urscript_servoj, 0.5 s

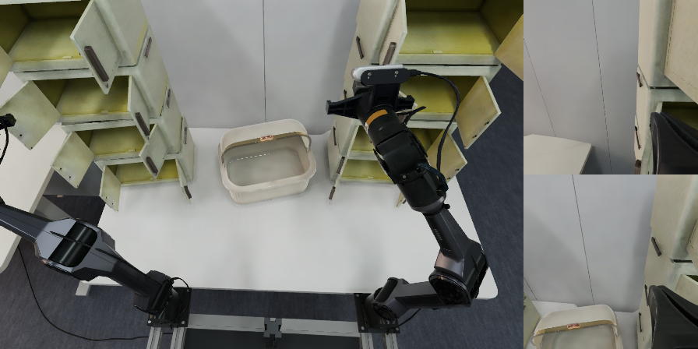R joints 48 79 -111 -50 63 37, 348 -177 596, 97 9 -23, 9 -100 -1, 0. L joints 72 98 -116 -77 64 67, 321 643 579, 98 20 -5, 20 -98 -4, 0. Camera -149 7 1024, 54 3 -84, 2 -100 -2
servoj([0.8377, 1.3751, -1.9360, -0.8708, 1.0995, 0.6466]) # right
rq_move(255) # right
servoj([1.2626, 1.7169, -2.0170, -1.3494, 1.1166, 1.1691]) # left
rq_move(255) # left

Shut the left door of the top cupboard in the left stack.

servoj([0.8461, 1.3918, -1.9541, -0.8999, 1.1163, 0.6569]) # right
servoj([1.2637, 1.7264, -2.0368, -1.3773, 1.1257, 1.1585]) # left
